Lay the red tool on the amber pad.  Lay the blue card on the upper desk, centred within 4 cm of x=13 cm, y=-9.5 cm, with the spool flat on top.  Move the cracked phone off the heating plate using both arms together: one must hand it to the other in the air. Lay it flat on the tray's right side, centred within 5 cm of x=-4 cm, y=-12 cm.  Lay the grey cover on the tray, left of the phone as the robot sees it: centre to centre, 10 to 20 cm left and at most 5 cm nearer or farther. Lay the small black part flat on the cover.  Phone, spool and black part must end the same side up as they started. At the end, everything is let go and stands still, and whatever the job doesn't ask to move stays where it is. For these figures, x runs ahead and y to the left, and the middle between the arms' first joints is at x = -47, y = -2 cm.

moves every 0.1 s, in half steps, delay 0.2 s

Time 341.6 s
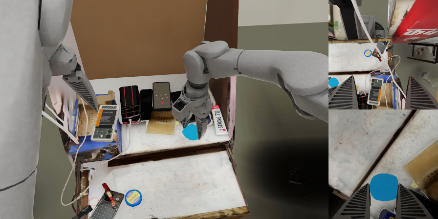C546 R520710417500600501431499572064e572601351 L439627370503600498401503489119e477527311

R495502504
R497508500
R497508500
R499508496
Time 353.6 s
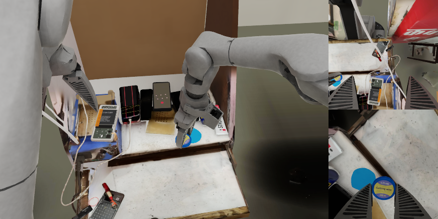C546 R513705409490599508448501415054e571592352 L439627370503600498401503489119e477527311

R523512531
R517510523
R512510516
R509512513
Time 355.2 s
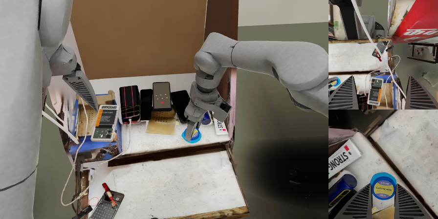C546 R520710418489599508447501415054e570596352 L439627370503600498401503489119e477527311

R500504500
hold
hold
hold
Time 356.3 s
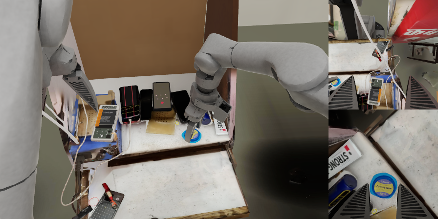C546 R520710418489599508448502415068e570596352 L439627370503600498401503489119e477527311

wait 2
R500492497
R499482496
R495456489499494498527
R489434481499490498527
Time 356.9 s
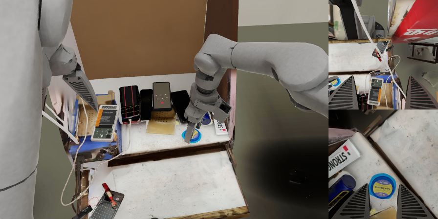C546 R520710418490599508448501414068e570595352 L439627370503600498401503489119e477527311

R482418469502478496514
R475410456501470494500
R472404451500466493500
R470402453500464493500
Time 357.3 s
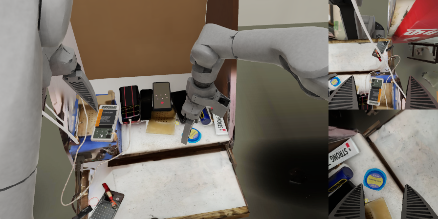C546 R516697410490599505462501408094e571584352 L439627370503600498401503489119e477527311

R468402449501462494500
R463404450502462496500
R464408452501464494500e490434483
R467412455501466494500e486438481
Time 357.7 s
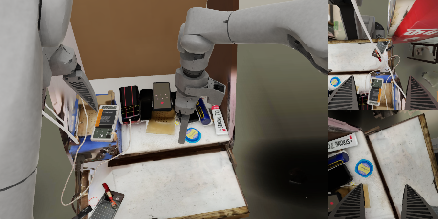C546 R510680398494600501487501401094e570569349 L439627370503600498401503489119e477527311

R475434466502476496500
R483452480503484498500
R488474491502492499500
R493486498
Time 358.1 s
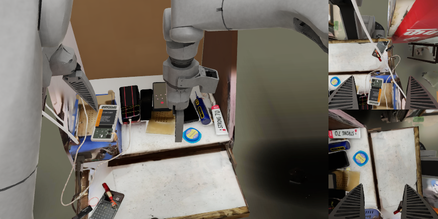C546 R505667391497600501505501400094e568560347 L439627370503600498401503489119e477527311

R497492502
R498492504
R497494502
R497494502
R497496502
hold
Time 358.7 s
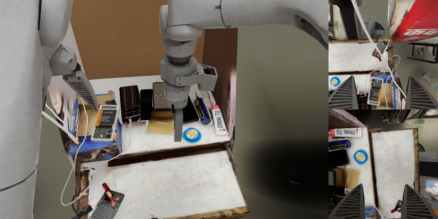C546 R504666390497600501506501400094e568558346 L439627370503600498401503489119e477527311

hold
hold
L500500500500500500460
L500500500500500500460
L500500500500500500469
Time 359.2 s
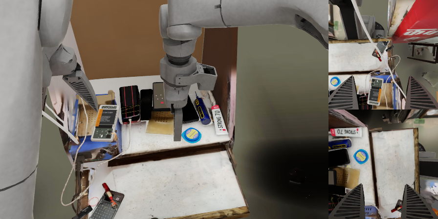C546 R504666391497600501506501400094e568558346 L439627370503600498401503489099e477527311

L500500500500500500494
hold
hold
hold
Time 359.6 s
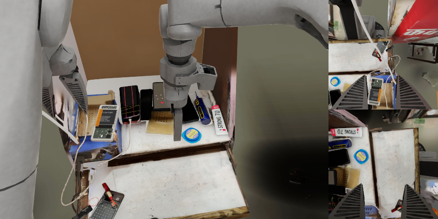C546 R504666391497600501506501400094e568558346 L439627370503600498401503489067e477527311

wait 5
L504508509503502500500
L510516517508502501500
L507516517507502502500
L506512515507504502500e501492487
L509516518508504501500e498488487
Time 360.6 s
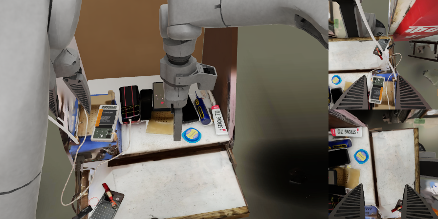C546 R504666391497600501506501400094e568558346 L441629372503600501401503490067e479528310

L511516522510502500500
L511516522510502503500
L508516521510504503500
L508516521510504503500e497488485
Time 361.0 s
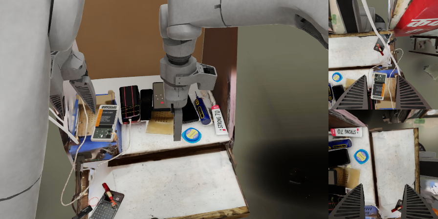C546 R504666391497600501506501400094e568558346 L443633376502600507400503492067e480527308

L507512517508502501500e487482485
L507510517507502500500
L510516520507502500500
L511520522508502501500
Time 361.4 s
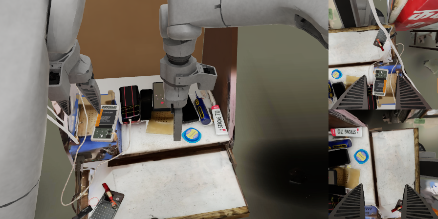C546 R504666391497600501506501400094e568558346 L445636379501599512400502494067e481526306

L510520520507504502500e493490490
L508518521507504502500e486486491
L509516523510502500500
L511518522510502500500
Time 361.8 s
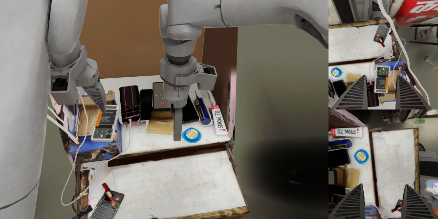C546 R504666391497600501506501400094e568558346 L447640384500599517400501497067e482525305

L505520521
L501522519e485502513
L501526519498502501500e481504519
L503524520
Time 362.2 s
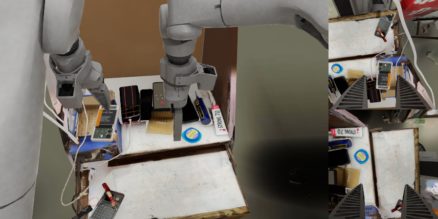C546 R504666391497600501506501400094e568558346 L448644387500598521400500498067e481525306

L501526519500502500500
L501526519
L503524518500502500500
L500524517
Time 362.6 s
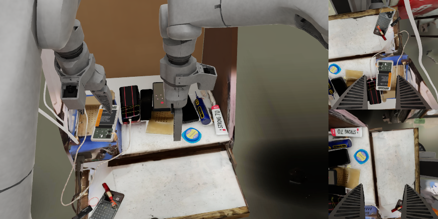C546 R504666391497600501506501400094e568558346 L448648390500598521400500499067e479527309

L496526518496502501500
L493528518
L494530512493502500500
L494528512493502500500
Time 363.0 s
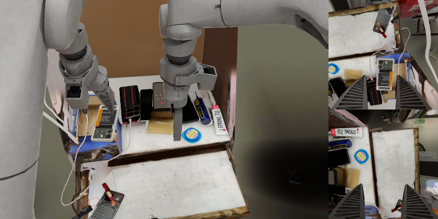C546 R504666391497600501506501400094e568558346 L448653395500598519400500500067e478531314

L497530512494502499500
L495530511494500499500
L496520505
L496518505494500499500
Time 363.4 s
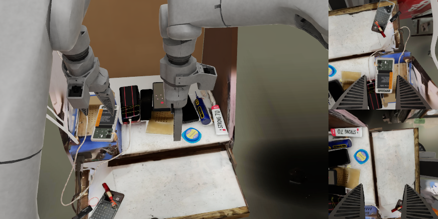C546 R504666391497600501506501400094e568558346 L447657398500599516400500501067e476535320

L496520508494502499500e503530525
L496524508e506534525
L498524507494502502500
L498520507
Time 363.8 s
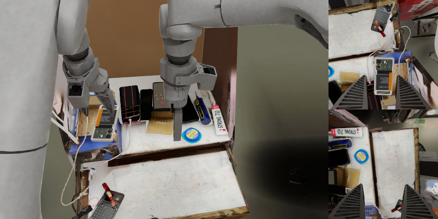C546 R504666391497600501506501400094e568558346 L446661400501599513400501502067e475540324

L498518504
L496516505496500501500
L496514505
L497514502
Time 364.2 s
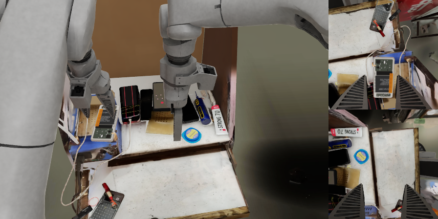C546 R504666391497600501506501400094e568558346 L446664402500599511400500502067e475544328

L497512502497500500500
L497510502
L497510502
L497508502497500500500e505520511
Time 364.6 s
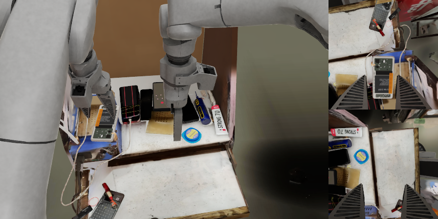C546 R504666391497600501506501400094e568558346 L446666403500600510400500503067e475547330

L497508500e505520511
L502510499
L500508500497502500500
L498506501
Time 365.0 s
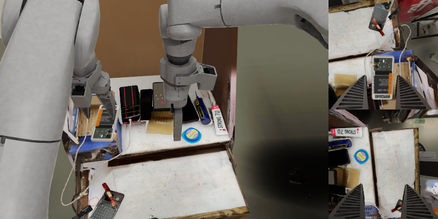C546 R504666391497600501506501400094e568558346 L445668403500600509400500503067e475550331

L497508500
L499506498
L500506500
L498506501
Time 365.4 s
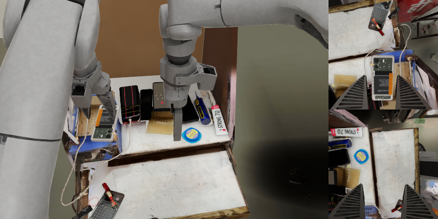C546 R504666391497600501506501400094e568558346 L445669404501600508400500503067e474551332

L497506500498500501500
L497506500
L497506500
L496506501497500500500
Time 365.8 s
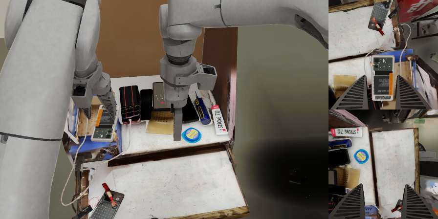C546 R504666391497600501506501400094e568558346 L446670405501600508400500504067e474552333

L496506501e500518510
L499504498
L503504498
L503502498
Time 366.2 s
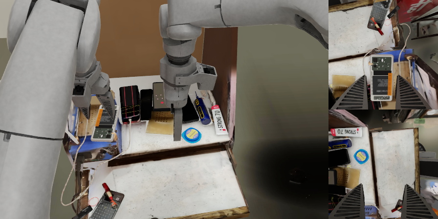C546 R504666391497600501506501400094e568558346 L444670405501600507400500504067e474554334

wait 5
L500506500497500500500
L500514500496500501500
L497522500494500502500
L496526498491500502500
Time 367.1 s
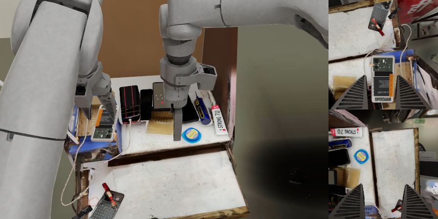C546 R504666391497600501506501400094e568558346 L446671405501600505400501504067e474557335

L496528498491500502500
L496530498493498500500
L496528498
L497528500
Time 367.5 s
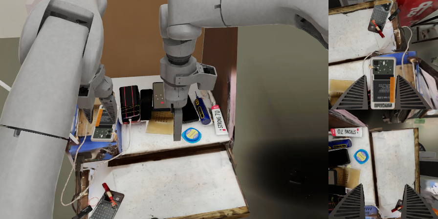C546 R504666391497600501506501400094e568558346 L446676405500600501400500503067e472563338

L497524502500500500517
L496522505501502502517
L496516505501502502509
L498512504
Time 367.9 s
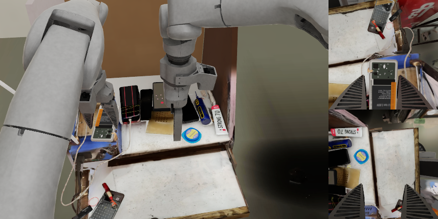C546 R504666391497600501506501400094e568558346 L445681404501600499400501503082e472567340

L498514504
L496516505
L496514505
L498512504
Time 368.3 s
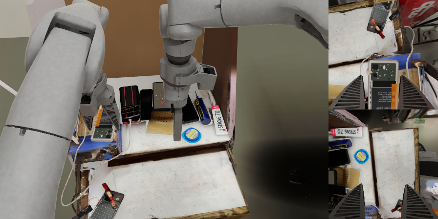C546 R504666391497600501506501400094e568558346 L446683404500600499400501503083e472568340

L498508504
L496502505
L496500505501500502495
L496500505501500502495
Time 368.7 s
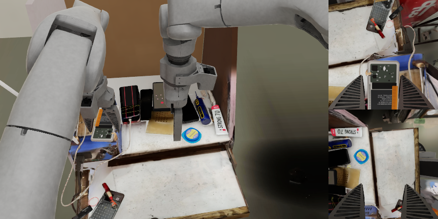C546 R504666391497600501506501400094e568558346 L445685404500600499400500503083e472569340

L498500504500500500490
L498500501500500500490
L497500500500500500490
L497500500500500500490
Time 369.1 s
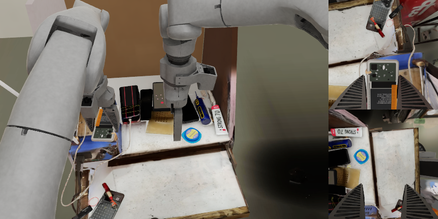C546 R504666391497600501506501400094e568558346 L445685405500600499400500503070e471570340

L498500501500500500495
L498500501500500500495
L500498500500500500495
L500494500500500500505
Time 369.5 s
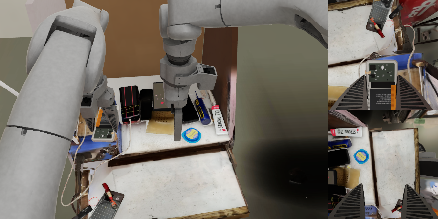C546 R504666391497600501506501400094e568558346 L445685404500600499400500503069e471569340

L503486500
L503478500
L508472504
L512470503
L512476503
